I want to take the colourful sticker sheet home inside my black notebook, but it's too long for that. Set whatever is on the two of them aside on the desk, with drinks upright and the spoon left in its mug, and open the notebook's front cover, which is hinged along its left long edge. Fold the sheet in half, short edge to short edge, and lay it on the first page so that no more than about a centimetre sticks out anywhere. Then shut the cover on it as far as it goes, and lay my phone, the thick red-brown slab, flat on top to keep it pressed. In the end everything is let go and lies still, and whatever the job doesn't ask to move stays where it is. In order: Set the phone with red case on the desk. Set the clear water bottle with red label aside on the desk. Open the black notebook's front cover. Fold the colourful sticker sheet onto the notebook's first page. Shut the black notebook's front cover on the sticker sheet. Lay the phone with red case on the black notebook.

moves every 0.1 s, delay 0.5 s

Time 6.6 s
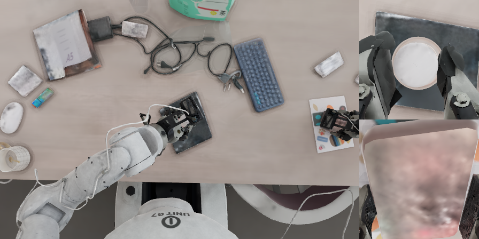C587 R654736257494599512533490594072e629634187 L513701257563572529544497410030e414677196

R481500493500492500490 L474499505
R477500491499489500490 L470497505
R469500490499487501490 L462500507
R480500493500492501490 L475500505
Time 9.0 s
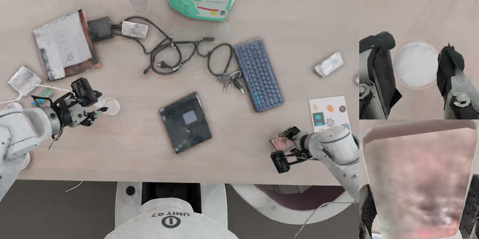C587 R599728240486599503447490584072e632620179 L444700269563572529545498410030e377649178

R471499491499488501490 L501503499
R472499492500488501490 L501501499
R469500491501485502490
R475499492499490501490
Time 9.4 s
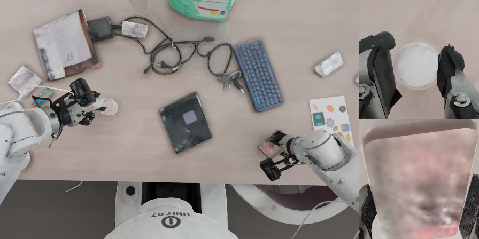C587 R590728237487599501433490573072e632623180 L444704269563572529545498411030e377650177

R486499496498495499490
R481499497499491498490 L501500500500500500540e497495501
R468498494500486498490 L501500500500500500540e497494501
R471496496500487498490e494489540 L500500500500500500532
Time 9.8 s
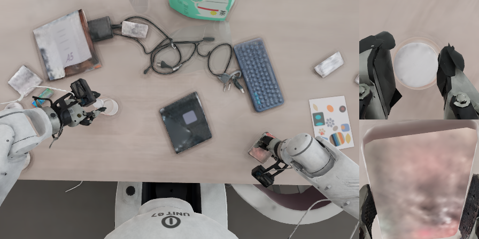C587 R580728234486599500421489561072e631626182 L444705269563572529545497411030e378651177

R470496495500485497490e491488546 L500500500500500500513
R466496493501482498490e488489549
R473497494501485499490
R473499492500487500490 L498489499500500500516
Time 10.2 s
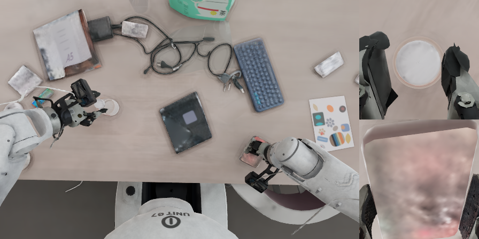C587 R571729230484599497415488551072e631627187 L444705269563572529545497411047e377650177

R468500489500486500490 L497477498500500500516
R470500488499487500490 L495478499501500501510
R474507489499490500490e478501536 L492476496
R478513493500492500490 L489474494
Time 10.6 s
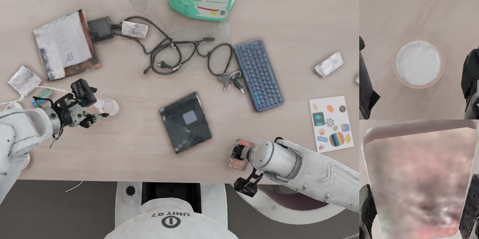C587 R559728228487599494406490534072e627624202 L444705269563572529545497411069e377649177

R481514494500493499490 L489475495
R489508495499496500490 L493487496
R495506497e487492516 L493491496
R499507499e487488516 L492490495
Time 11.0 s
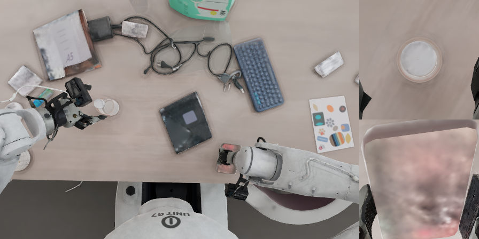C587 R546729224488599492402489516072e620625216 L443696268564571529545497411084e374644177

R502506501 L492490495
R501505500 L493492495
R500504499 L494494496
R500504498e487489513 L495495497
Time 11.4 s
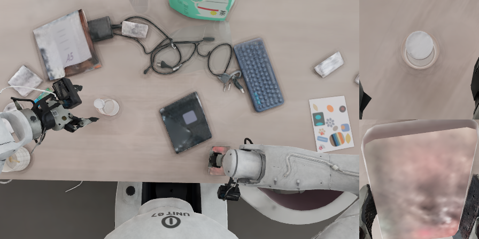C587 R541733222488599491401489511072e614627224 L439688266563572530545497411084e371637174

R500504499e484486516 L496495497
R503503502 L497495497
R501503501 L497495497
L497497498
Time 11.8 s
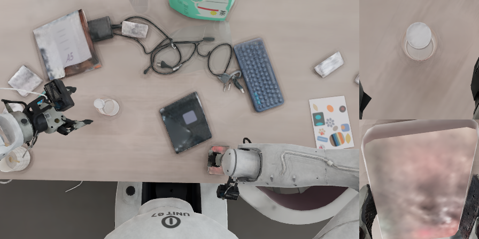C587 R541735222489599491401490510072e611624228 L437685265563572530545498411084e371635172

R499501499500500500526e491493508 Le498495499
R499500499500500500526e491493508 Le498495500
R502500501500500499520
R501500499500501500505
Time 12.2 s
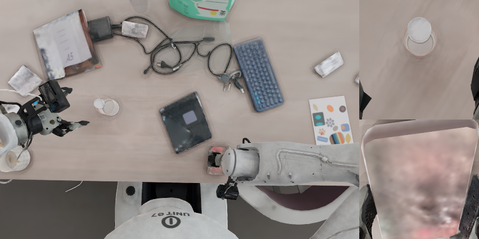C587 R541736222489599491401490510071e607621232 L435682264563572530545498411084e370634171

hold
hold
hold
hold
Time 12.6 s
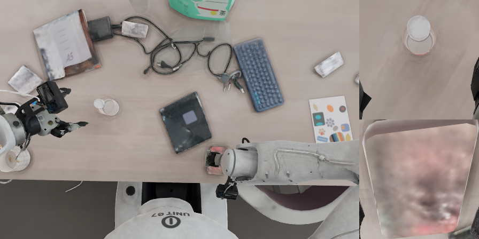C587 R541737222489599491401490510095e605620233 L435682264563572529545498411084e370634170

hold
hold
hold
R500483500
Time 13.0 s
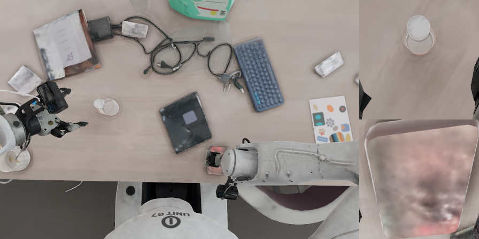C587 R541737222489599491401490510096e605620233 L435682264563572529545498411084e370633171

R500465500
R496463513501496505460e506462493
R492470525501492511460e503459492
R496483533502490512461
R497494535502491513480
R497499534502491514491
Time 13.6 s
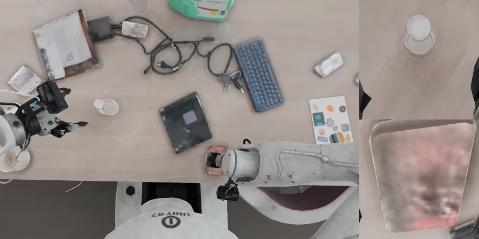C587 R542732221489599491401490510096e606617232 L435682264563572530545498411084e370633171

R497499533502491514500
R497499533501491513500
R497500533501491513500
R496501531501492513500
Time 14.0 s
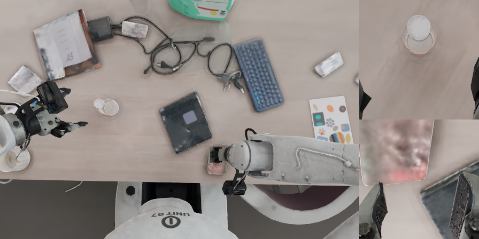C587 R538722229474596489404474499051e608605229 L435682264563572530545498411084e370633171

R497501525501493511500
R498501520501494508500
R499501512500497504500
R499501510500498503500
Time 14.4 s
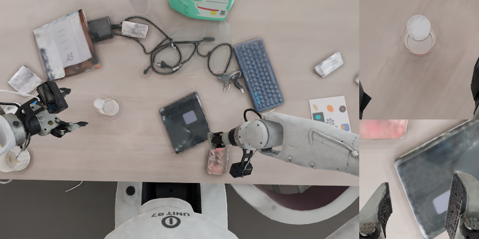C587 R535721242456588485413454485046e609604229 L435682264563572530545498411084e370633171

R498500509500497504500
R498500511501497504500
R499501509501497504500
R499501508500497503500
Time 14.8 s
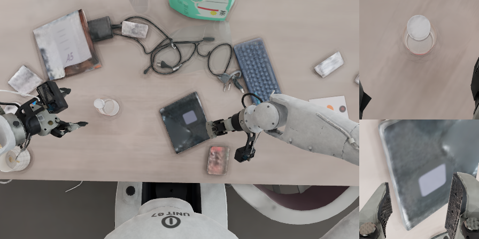C587 R533720250445581481422442476046e607608230 L435682264563572530545498411084e370633171

R499501507500498503500
R498500508500498503500
R499501506500498502500
R499501504
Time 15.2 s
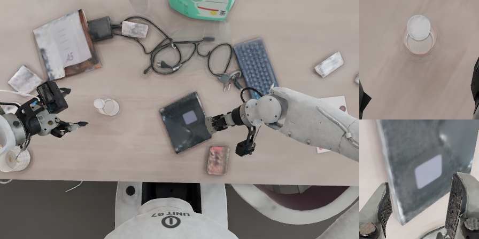C587 R532720254440577479428437472046e606610232 L435682264563572530545498411084e370633171

hold
hold
hold
R496507504
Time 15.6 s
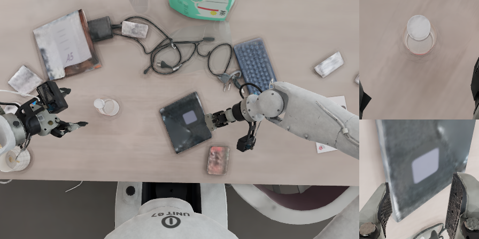C587 R532720257438575477431434470046e605612233 L435682264563572530545498411084e370633171

R492514508
R488520511500499501500
R486524513
R490522507
R493519501
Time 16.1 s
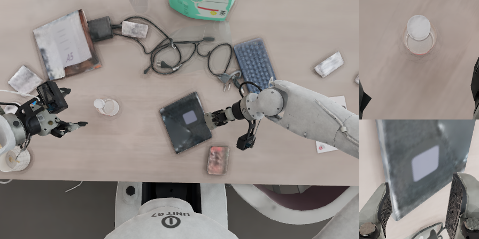C587 R532721258438575477431434470046e604613234 L435682264563572530545498411084e370633171

R496511499
R496505498
R497501499
R497500499
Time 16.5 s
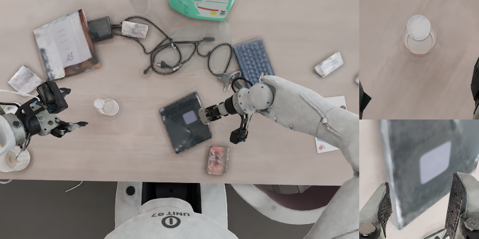C587 R527728262438575476432433469046e598619238 L435682264563572530545498411084e370633171

R497496499
R496493499
R495489499
R495486499
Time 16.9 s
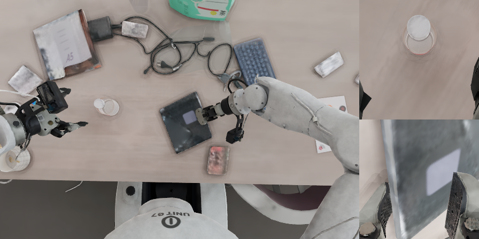C587 R526732261438574476432433469046e596622239 L435682264563572530545498411084e370633171

R498490501
R501495502
R502502501
R502507501
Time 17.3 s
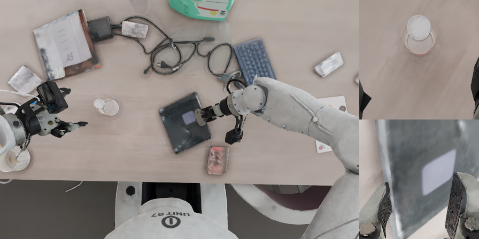C587 R524731261438575476432434469046e596621239 L435682264563572530545498411084e370633171

R500507500
R498504499
R496501499
R495500499
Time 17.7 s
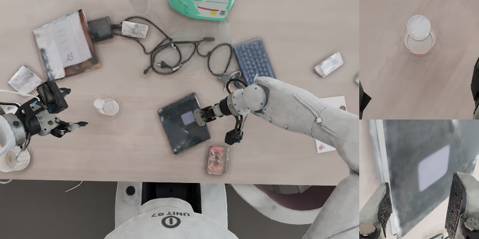C587 R524728261438575476432433469046e597619239 L435682264563572530545498411084e370633171

R495489498
R496479498
R492466498
R488460497
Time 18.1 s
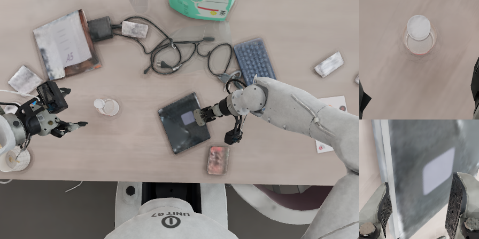C587 R524730261438575476432433469046e596620239 L435682264563572530545498411084e370633171

R477456493e509479493
R470456490e505482494
R461460485
R457467484
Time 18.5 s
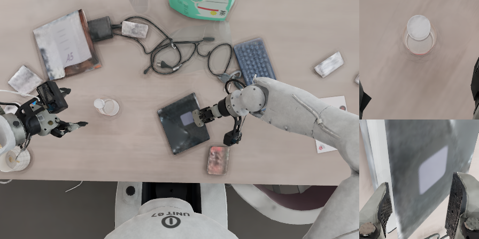C587 R522724260438575476432434469046e597617239 L435682264563572530545498411084e370633171

R459478484501499496500
R464486485503499492500
R472491488503498494500
R475495489504498491500e475493510
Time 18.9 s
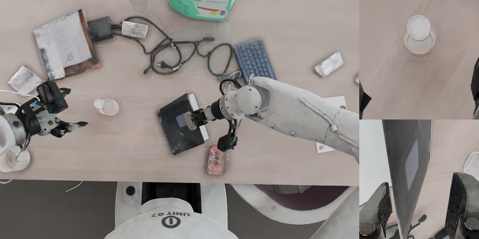C587 R513709256438575476431434470046e599608237 L435682264563572530545498411084e370633171

R476499491506500485500
R481497491504499491500
R484498492502498497500
R486502495
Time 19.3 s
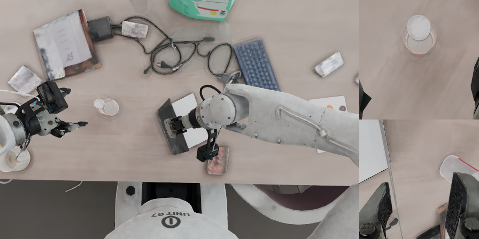C587 R496700250444580478427440468046e590603241 L435682264563572530545498411084e370633171

R484502494501500499500
R488502496
R490501496501500498500
R492501497
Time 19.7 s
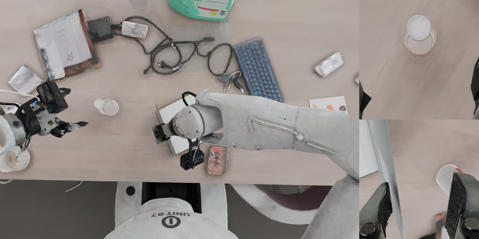C587 R489700247455588482420452465046e581600244 L435682264563572530545498411084e370633171

R492501497
R494501498
R494501498
R494501499
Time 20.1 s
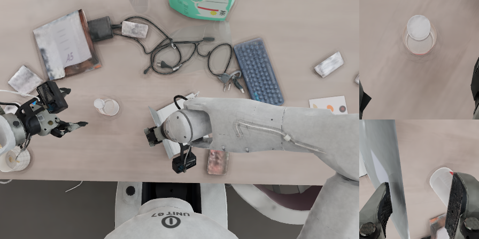C587 R484701245457588483419453464046e577601245 L435682264563572530545498411084e370633171

R496501499
hold
hold
hold
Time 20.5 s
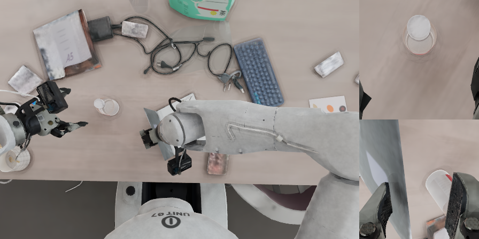C587 R481701244457589483419454463046e574602246 L435682264563572530545498411084e370633171

hold
R514499506
R528498511
R530498513
